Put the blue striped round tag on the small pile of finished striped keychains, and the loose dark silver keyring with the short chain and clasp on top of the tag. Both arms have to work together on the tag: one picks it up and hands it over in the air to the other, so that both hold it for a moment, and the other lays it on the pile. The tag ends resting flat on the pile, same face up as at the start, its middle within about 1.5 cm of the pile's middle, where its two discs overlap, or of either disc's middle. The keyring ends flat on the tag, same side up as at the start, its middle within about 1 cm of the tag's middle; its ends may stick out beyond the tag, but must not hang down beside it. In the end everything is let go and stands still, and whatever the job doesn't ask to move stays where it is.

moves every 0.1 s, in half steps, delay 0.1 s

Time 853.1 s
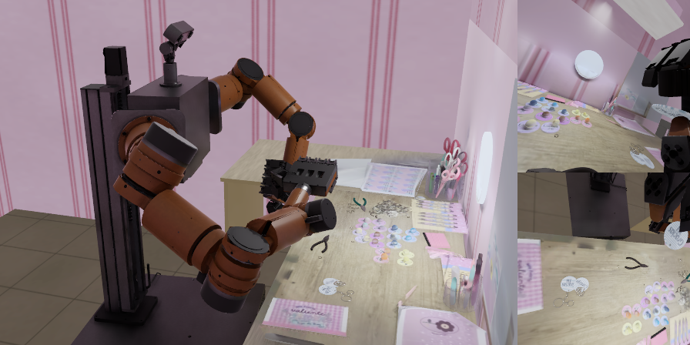C520 R534658634491591539416515448072e492634500 L533664644574509433480408466000e542633749 E500537

L499498496
R498500502 L499498496500502500500
R498498502e496512503 L501500496
R500498502502500498500 L501500496
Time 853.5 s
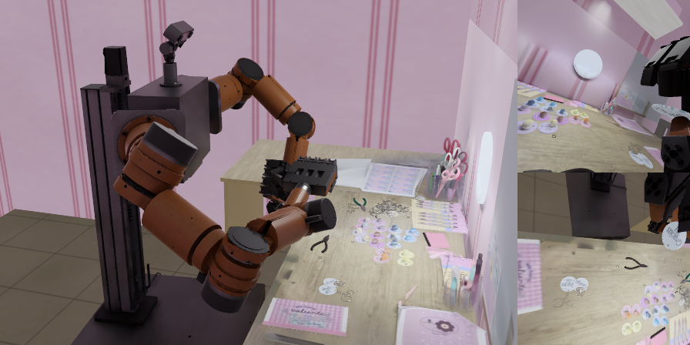C520 R534658634491591539416514448072e492634500 L533664643574509433480408466000e542633749 E500537

L499498496
L499498496
R500500502 L499500496
L499500496
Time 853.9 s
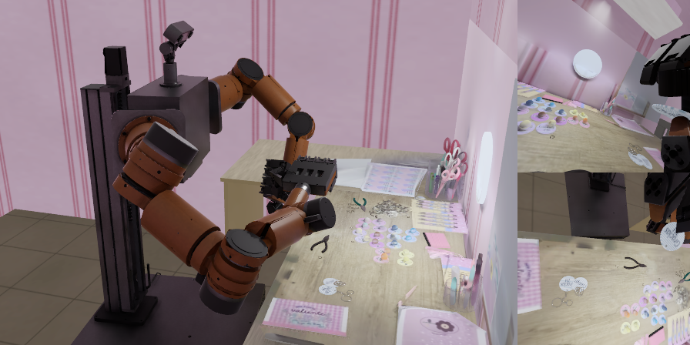C520 R534658634492591540416516448072e492635500 L533663643574509433480408466000e542633748 E500537

hold
hold
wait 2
R503508506
R508516511498498498500
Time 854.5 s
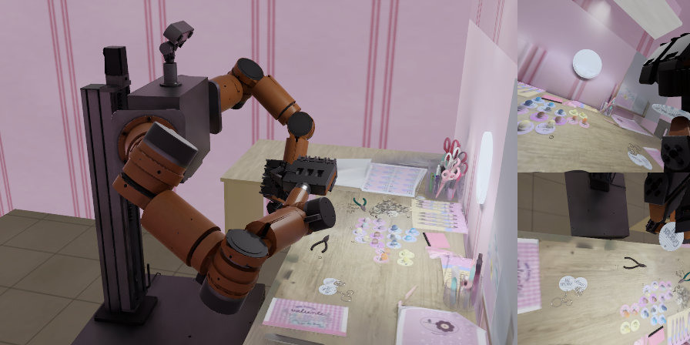C520 R534658635492591540416516448072e492636501 L533663642574509433480408466000e541633748 E500537

R508520513
R506512509
R503512508500500498500
R505514507
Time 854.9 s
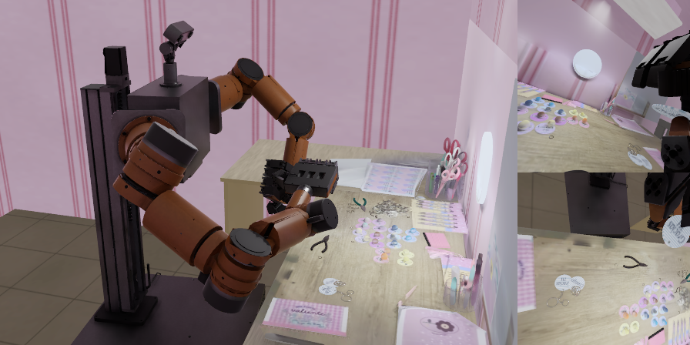C520 R536661637493592539417516447072e494636503 L533663642574509433480408466000e541633748 E500537

R506514509
R505512507498500498500
R503512508
R503510506
